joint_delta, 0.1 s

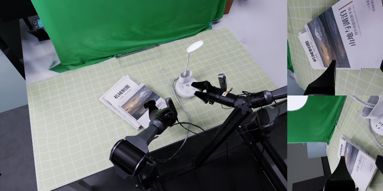R joints 70 71 -27 73 -36 30, 228 -45 187, 78 49 -39, -26 -30 -92, 62. L joints -55 70 -32 38 49 5, 204 183 106, 50 8 -86, -86 -10 -51, 86. Camera -208 366 1040, 49 -17 -86, -33 -94 0

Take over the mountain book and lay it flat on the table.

R556538454536463564499 L321447572570564322501
